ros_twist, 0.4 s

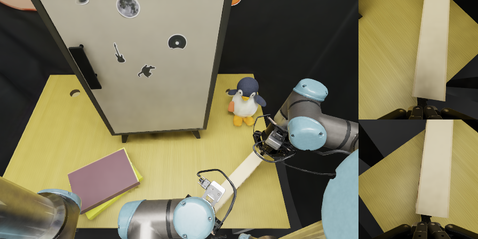R 387 -296 173, -19 16 -97, 63 77 0, 0. L 192 -76 173, 19 -16 -97, -63 -78 0, 0. Camera 79 -6 902, 53 2 -85, 1 -100 -1

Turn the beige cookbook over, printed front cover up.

right_twist: {linear: {x: 0.001, y: -0.002, z: 0.000}, angular: {x: 0.00, y: 0.00, z: 0.02}}
right_gripper: {position: 0.000}
left_twist: {linear: {x: -0.006, y: -0.008, z: -0.001}, angular: {x: -0.01, y: -0.01, z: 0.04}}
left_gripper: {position: 0.000}
